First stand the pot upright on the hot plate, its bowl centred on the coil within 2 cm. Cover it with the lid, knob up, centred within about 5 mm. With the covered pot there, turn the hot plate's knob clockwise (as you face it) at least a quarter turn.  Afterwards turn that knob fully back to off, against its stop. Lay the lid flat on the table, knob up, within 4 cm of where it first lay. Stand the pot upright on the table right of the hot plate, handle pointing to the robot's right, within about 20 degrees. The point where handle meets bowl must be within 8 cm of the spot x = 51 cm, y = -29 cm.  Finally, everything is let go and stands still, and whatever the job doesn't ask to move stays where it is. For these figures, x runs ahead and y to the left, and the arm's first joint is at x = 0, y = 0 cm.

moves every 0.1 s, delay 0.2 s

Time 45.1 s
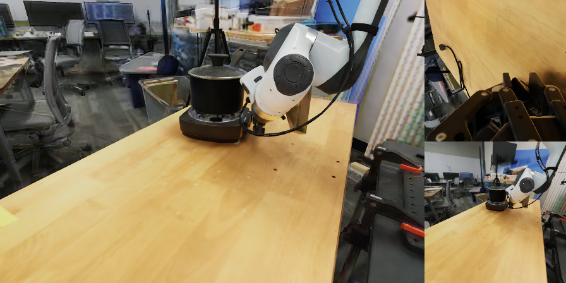C527 R537575430502558581481580443027e596433375

R494501499481500507490
R493501498480500507490
R493501498479501507490
R493501498478501507490
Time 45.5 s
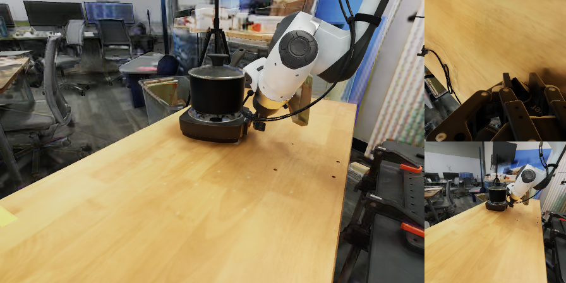C527 R537575430498572570477568430027e602430376

R493502498477501508490
R493502498477501508490
R493502498479501508490
R493503498480501507490
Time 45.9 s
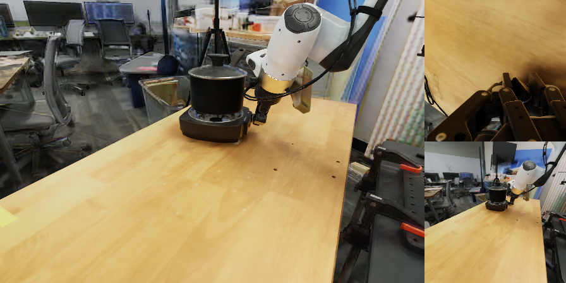C527 R537575429492585551473548416027e608429379

R493503498482501506490
R493503498484502506490
R493503498486502505490
R493503498487502505490
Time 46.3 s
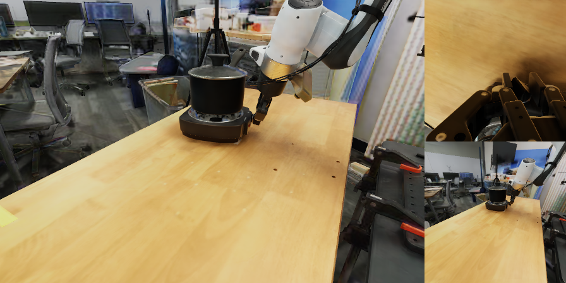C527 R537576429486593534471529409027e613430383

R493503498488502505490
R493503498488502505490
R493504498487502505490
R493504498487502505490
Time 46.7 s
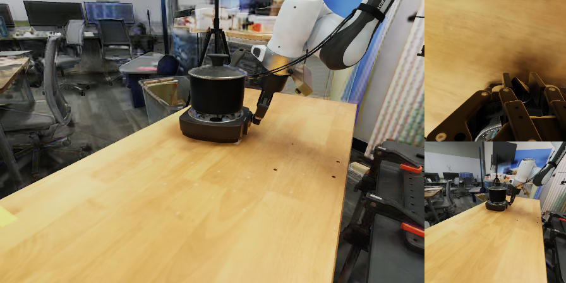C527 R537576429483596523470518406027e618431386

R493504498486502505490
R493504498486502505490
R493504498484502505490
R493504497483502506490
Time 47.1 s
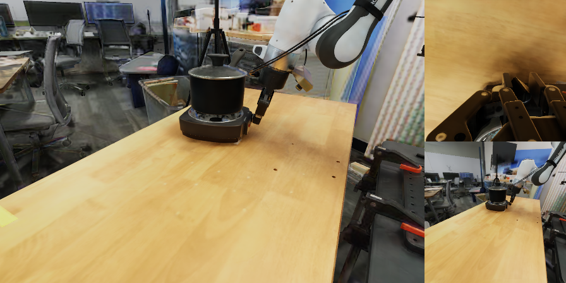C527 R537576428479597512470505405027e625434390

R493504497480502506490
R492504497478502507490
R492504497475502508490
R492504496474502508490
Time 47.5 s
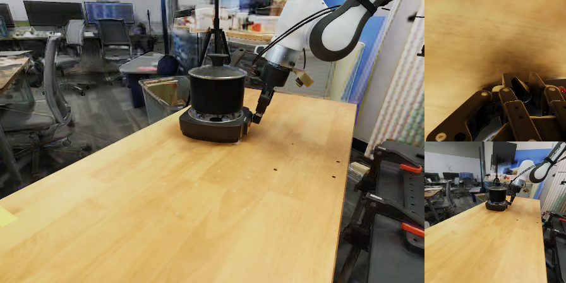C527 R537576428474596496470488405027e636441397

R492503496473502509490
R492503496473502509490
R492503496473502509490
R492503496473501508490
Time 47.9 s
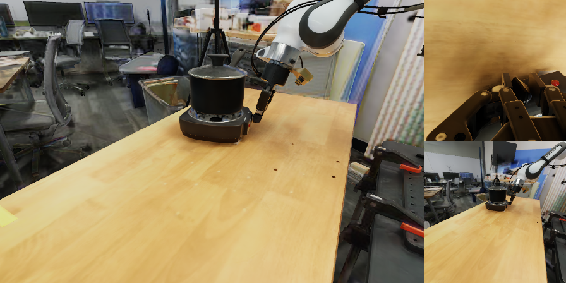C527 R536576427466590474472464411027e648453403

R493503496474501508490
R493503496476501507490
R496501496480501506490
R498499496484500504490
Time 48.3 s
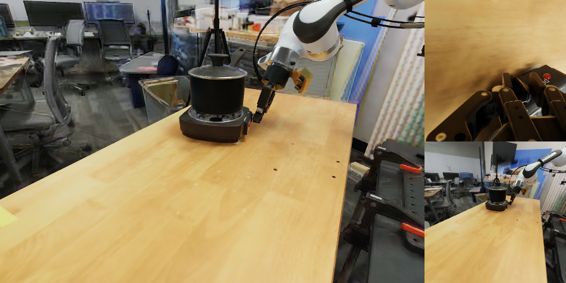C527 R536575427459579454475442423027e655466407

R498500497489500502490
R498500497493500500490
R498500497496500499490
R498500497497499499490
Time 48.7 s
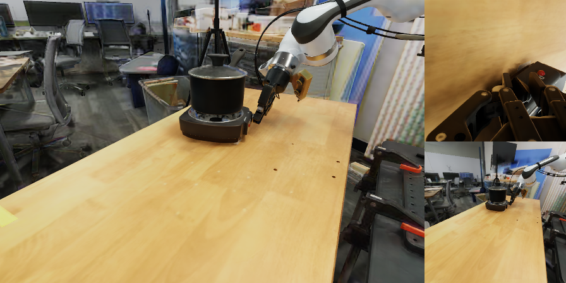C527 R536575426455571445477432430027e657473408

R498500497
R498500497
R498500497
R498500497
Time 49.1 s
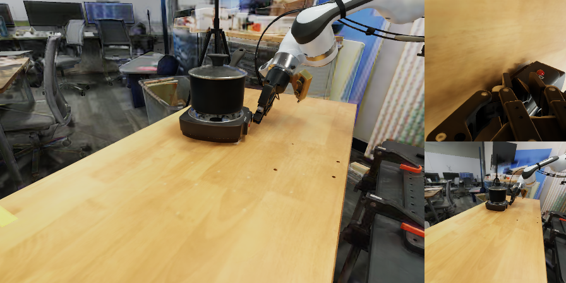C527 R536575427455570445478431431027e657474408

R498500496
R498500496
R498500496
R498500496
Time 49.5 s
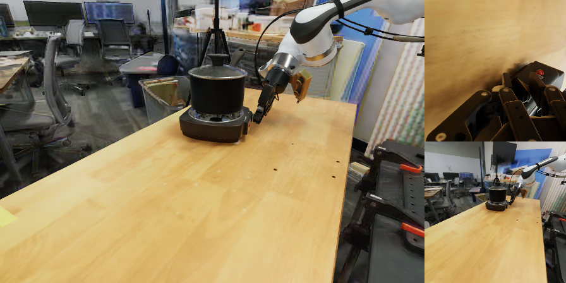C527 R536575427455569443478430432027e657474408

R498500496
R498500496
R498499499502501498490
R498498501504501498490
R497497501508501496490
R497496502512501495490
R496496503518501494490
R495496502522501492490
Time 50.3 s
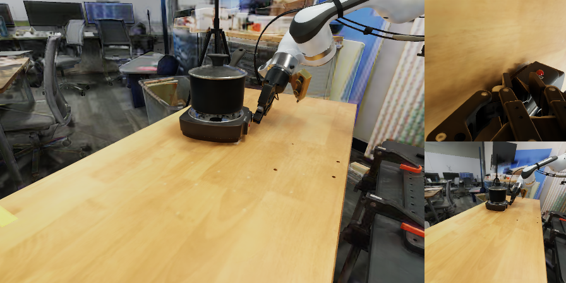C527 R536575427457571445478432430027e655472408

R496496501525502491490
R496496500527503490490
R497496499528503490490
R499496499529503491490
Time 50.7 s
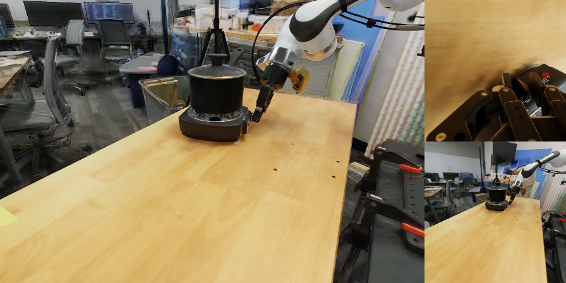C527 R535575428462583459475448418027e651462406

R499495499529502491490
R499495499529502492490
R499495499527502493490
R499495499525502494490
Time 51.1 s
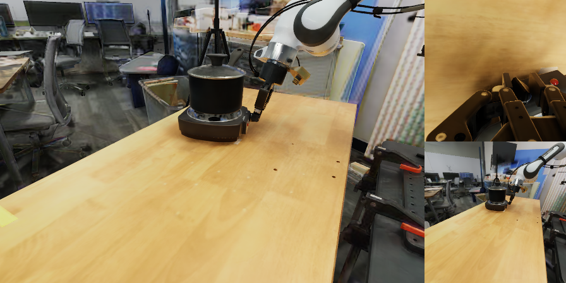C527 R535576429471594482471474408027e641448401

R499495499522502495490
R499495498520502496490
R499495498518502498490
R499496498516501499490
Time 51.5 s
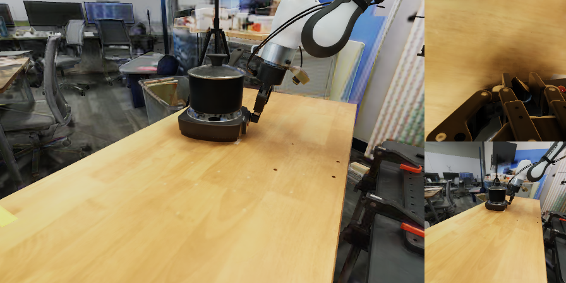C527 R536576430480598504470497405027e627437392

R499496498514501500490
R499496497512501500490
R499497497511501500490
R499497497511501500490
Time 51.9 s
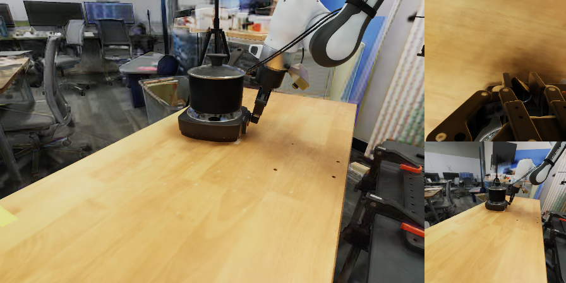C527 R536576430484597519470514406027e616432385

R499497497512501500490
R499498497512501499490
R499498497514500498490
R499498497515500497490
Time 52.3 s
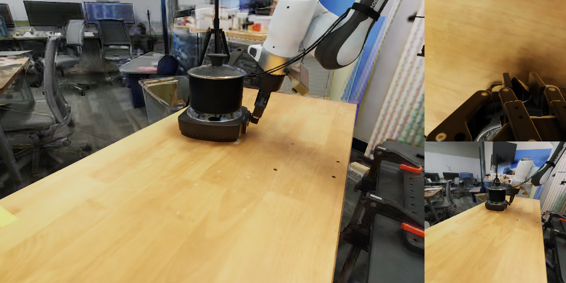C527 R536575430487594530470526408027e610430381

R499499497518500496490
R499499497521500496490
R499499497522499495490
R499499497523499495490
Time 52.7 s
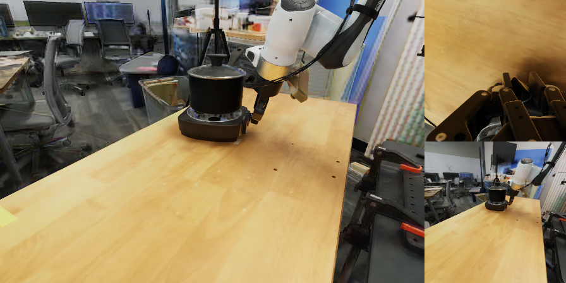C527 R536575431493588546472543414027e605429376

R500499496522498496490
R500500497522498496490
R500500497521497495490
R501501498521497495490
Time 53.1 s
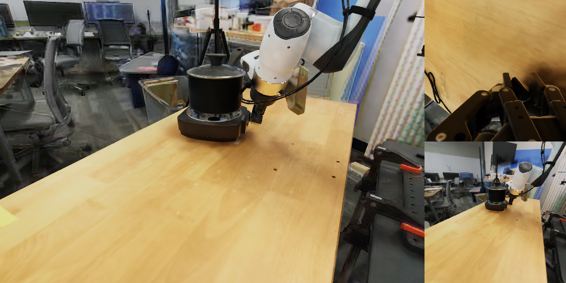C527 R536575431500576565475563427027e599429372

R502501498520497495490
R502503498519496496490
R505503497515496497490
R507504497512496497490
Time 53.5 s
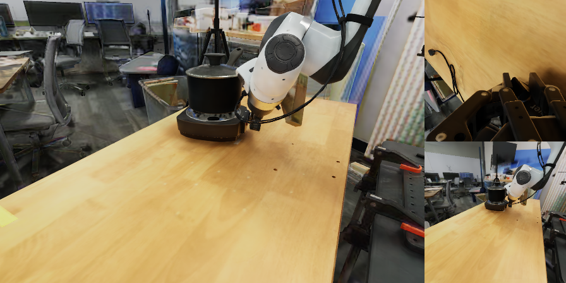C527 R535574430505561579479578441027e593432369

R507504498508496498490
R507504499505496499490
R507504500503495499490
R506503500503495498490
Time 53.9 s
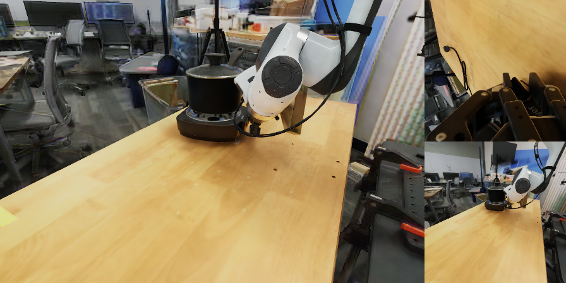C527 R535574430506555584480583447027e589434368

R506503500503495498490
R506503500503495498490
R506503499502496499490
R506503498501497499490
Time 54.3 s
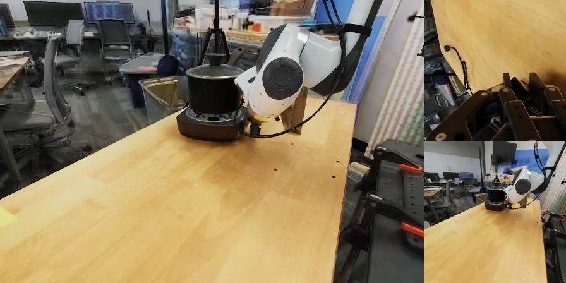C527 R535574430505554584481583448027e589434369

R506502498
R506501498
R505501498
R502501498499501501478
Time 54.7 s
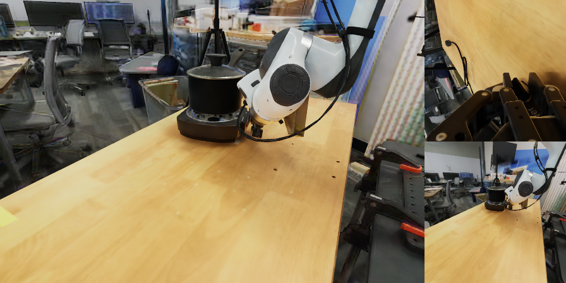C527 R536574430503551586484585450022e589434369

R499501499498501501486
R496501499498501502493
R495501499
R495501499
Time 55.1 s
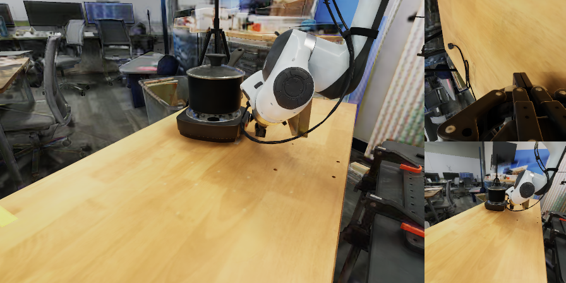C527 R538574430504551586484585450000e589434368

R495501500
R495501500
R495501500498500501540
R495501500498500501540
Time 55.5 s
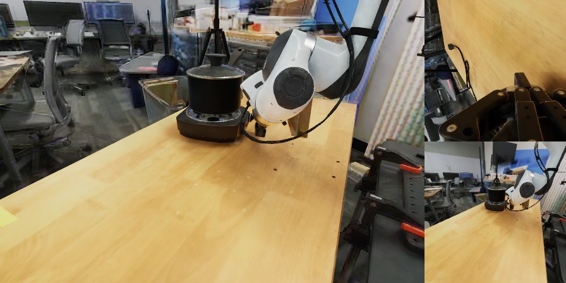C527 R538574430504551586483585450000e589434368

R495501499498500501540
R498503499498500500536
R502504499498500499527
R505505499499500499518
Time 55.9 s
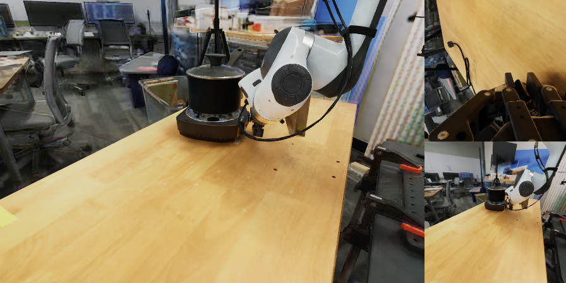C527 R536573430502552586482584450031e589434368

R506504499499500498509
R506504500
R505504500
R504503500
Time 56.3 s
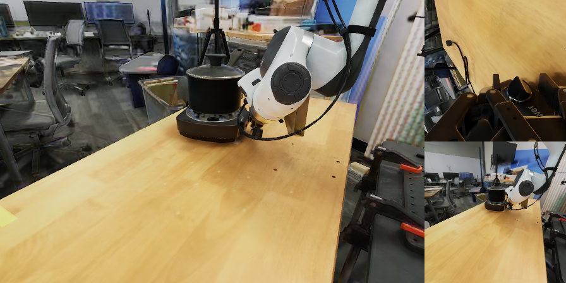C527 R536574430502552585482584449049e589434368

R503502500
R502502500
hold
hold
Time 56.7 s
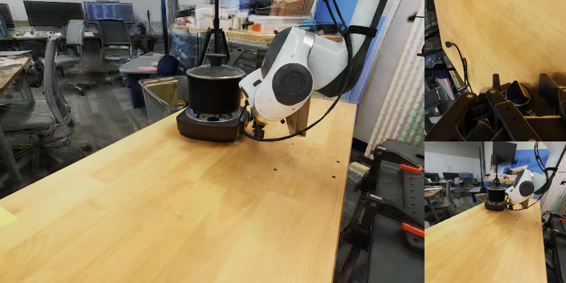C527 R537574430503552585483584449049e589434368

hold
hold
hold
hold
hold
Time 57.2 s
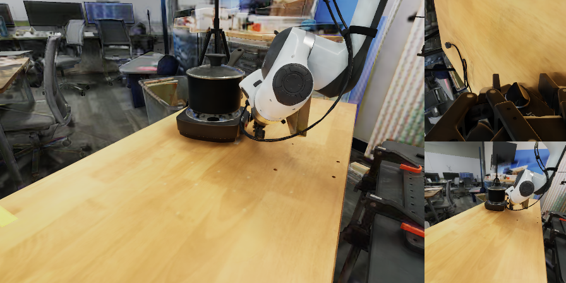C527 R537574430503553585484584449049e589434369

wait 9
R498500500494501502500
R497501500489501504500
R498500501484501505500
R500496502482501506500
R501492501481501506500
R501491500481500507500
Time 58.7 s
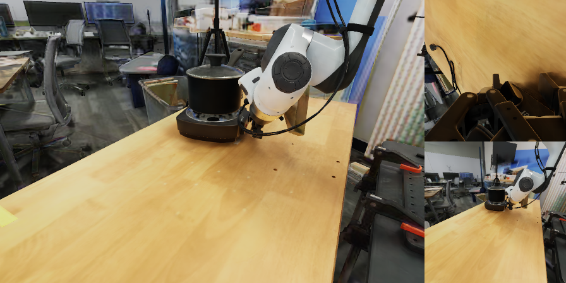C527 R535578429500565576479575437049e593433371

R500491498481500507500
R500493497481500506500
R500494497481500506500
R499495497481500506500
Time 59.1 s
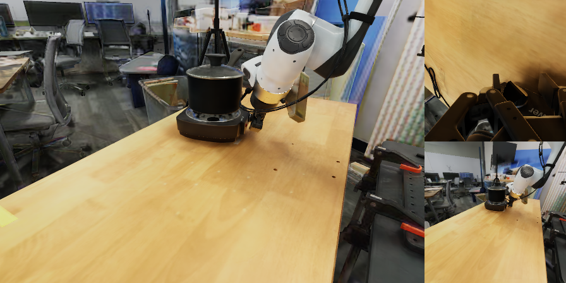C527 R535577430495579561474558423049e599430374

R500496498482500506500
R500496499483500505500
R501497499489500503500
R501499499494500502500
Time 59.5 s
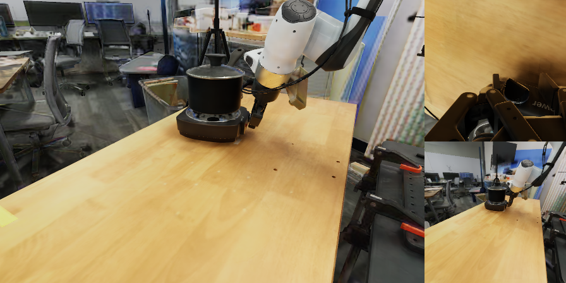C527 R534576429489589544471539413049e604429377

R501500497
R501501496
R502501496
R502502497
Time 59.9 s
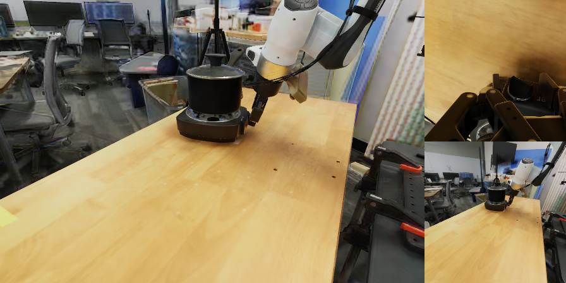C527 R534575430487591540470535411049e606429378

R503502497
R503502497
R503501497
R502501498
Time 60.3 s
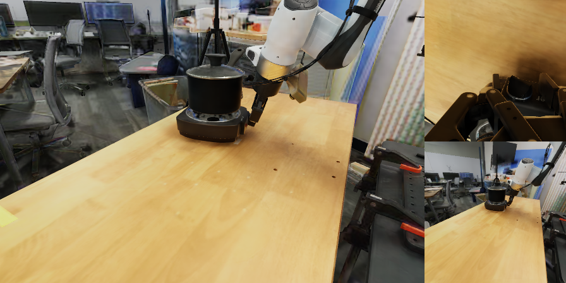C527 R534576430487591539470534411049e606429378

hold
hold
hold
hold
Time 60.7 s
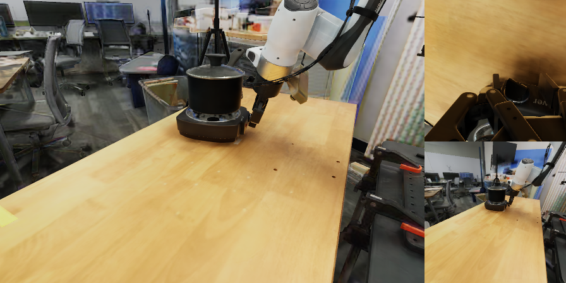C527 R534576429487591539471534411049e606429378

hold
R499499501500501500492
R498499502500501500492
R498499502500500500460
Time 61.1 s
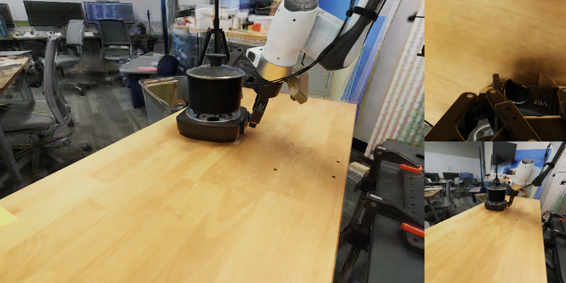C527 R534576429488591539470534411047e606429378

R498499503500500499460
R498499503501500500463
R498500500500499500473
R497500500501499500473
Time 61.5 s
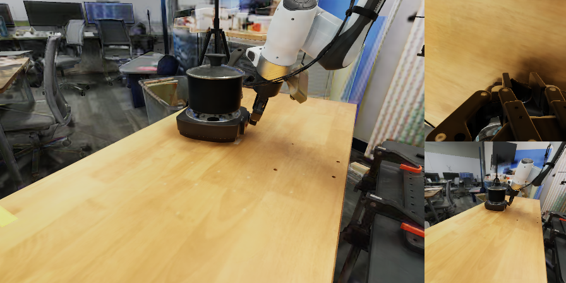C527 R534576430488591539470534411028e606429378

R497500500501499500473
R497500500
R498500500
R498500500
R498500500
R497500500503499499490
R496500501506500498490
R496500501509500497490
R496500502512500497490
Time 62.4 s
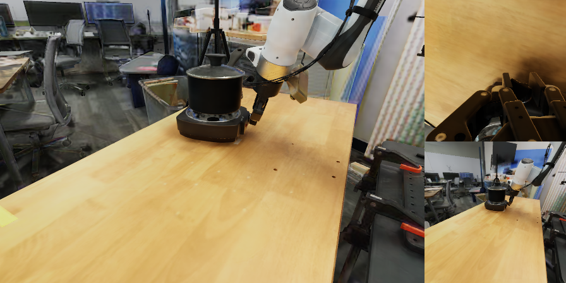C527 R534576430489591540471536411027e605429377

R496500502512500497490
R496500501512500497490
R497500501510500498490
R498500501508500498490
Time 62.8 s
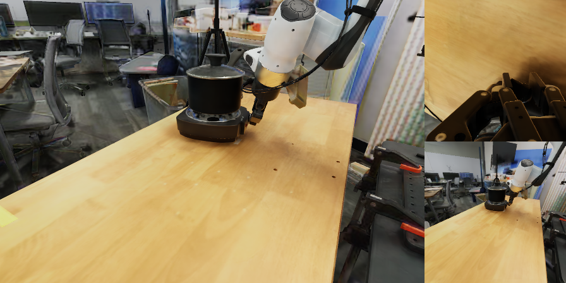C527 R535576430492586551473547416027e603429375

R498500500505500499490
R498500500503501500490
R498500500
R497500500
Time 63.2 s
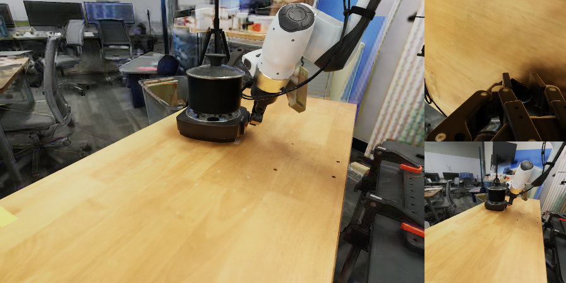C527 R535576430494583556474553419028e601429374

R497500500
R497500500
R497500500
R497500500
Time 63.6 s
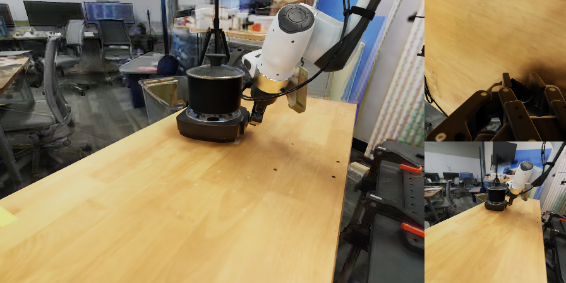C527 R535576430494582557474554420028e601429374

R498500500
R497500500500501501519
R497500500500501501519
R497500500500501501519
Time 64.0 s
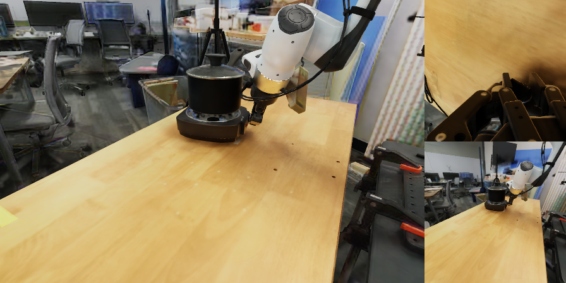C527 R535576430494582557474554420028e601429374

R499500501500501501511
R503501503
R504501503
R504501503
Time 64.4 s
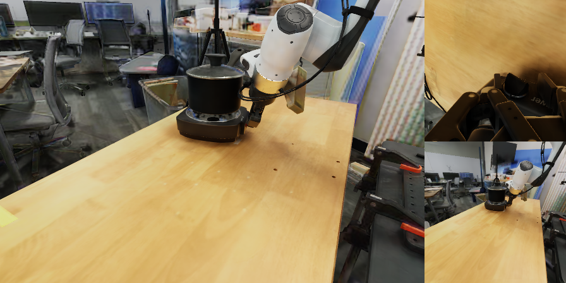C527 R533575429494582557474554420046e600429373

R504501503
R503501503
R503501502
R502501501
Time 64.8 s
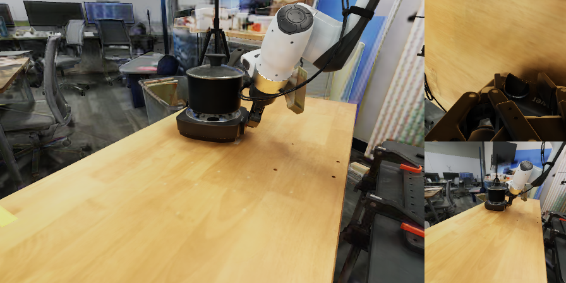C527 R533575430494582557473554420046e600429373

hold
R503493492
R504484485
R509468473496499499505
